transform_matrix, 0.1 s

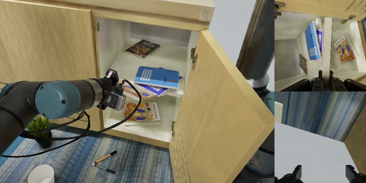R 364 -852 870, 47 -2 -88, 2 100 -1, 88. L 207 -18 589, 76 -41 -50, -40 32 -86, 13. Camera -326 -4 1006, 77 -13 -63, -11 -99 6
right matrix: -0.883 0.024 0.468 0.364 0.015 1.000 -0.023 -0.852 -0.469 -0.014 -0.883 0.870; gripper: 0.088
left matrix: -0.508 -0.400 0.762 0.207 -0.858 0.315 -0.406 -0.018 -0.078 -0.860 -0.504 0.589; gripper: 0.013

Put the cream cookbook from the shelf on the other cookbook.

left matrix: -0.568 -0.474 0.673 0.200 -0.821 0.382 -0.424 -0.031 -0.056 -0.793 -0.606 0.524; gripper: 0.001
